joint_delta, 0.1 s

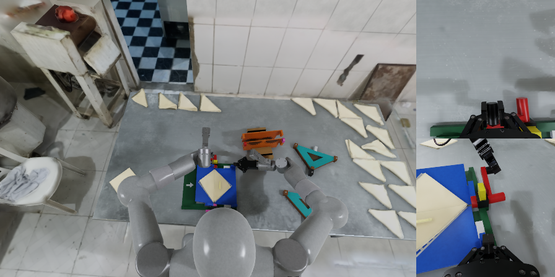R joints 68 47 -103 -63 71 -22 51, 498 -119 46, 20 91 -36, 98 -21 0, 0. L joints -80 21 94 -81 -134 22 65, 559 55 70, 50 -1 -87, -3 -100 -1, 16. Camera 14 45 1227, 49 -1 -87, -1 -100 0

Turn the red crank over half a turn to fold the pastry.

R499501497498497505497500 L487470483509479502527494
